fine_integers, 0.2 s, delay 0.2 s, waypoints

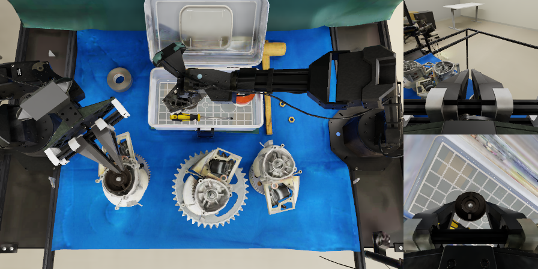R 113 49 33, 17 9 -98, 56 -83 2, 50. L -111 166 300, -76 -63 -16, -64 77 0, 0. Camera -156 9 784, 21 0 -98, 0 -100 0
11317,4894,3288,-29515,-9101,-3028,5032,-11076,16641,29964,5941,-16529,5070,0

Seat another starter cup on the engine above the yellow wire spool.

10917,5293,4088,-29419,-9138,-3083,955,-11476,16840,30364,5742,-16425,5043,0
